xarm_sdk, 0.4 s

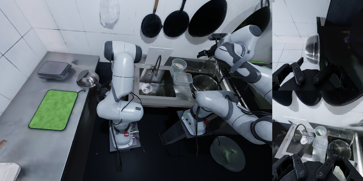R 348 -366 725, 50 -1 -87, -1 -100 1, 88. L 436 518 349, 74 66 -12, -8 -8 -99, 88. Camera -259 311 1274, 53 -16 -83, -17 -98 8
right.set_servo_cartesian([347.9, -365.5, 724.9, 179.4, -29.8, -0.4])
right.set_gripper_position(850)
left.set_servo_cartesian([436.4, 517.6, 349.3, -96.8, -0.3, -48.4])
left.set_gripper_position(850)

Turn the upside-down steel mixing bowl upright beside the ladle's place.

left.set_servo_cartesian([466.1, 534.8, 351.2, -90.6, -0.1, -48.3])
